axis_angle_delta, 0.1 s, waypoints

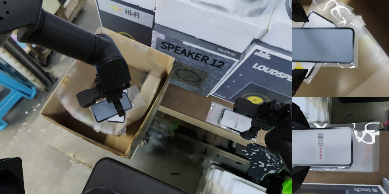R 498 -304 52, 1 0 -100, 100 0 1, 78. L 358 230 113, 0 -1 -100, 67 74 -1, 94. Camera 164 16 913, 31 13 -94, 40 -92 0

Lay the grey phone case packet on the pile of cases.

right position: 1.3 0.1 -1.8; rotation: 0.96 -0.09 -0.28 0.6; gripper: 6.2
left position: -0.2 -0.1 -2.0; rotation: -0.30 0.96 0.00 0.3; gripper: 9.4
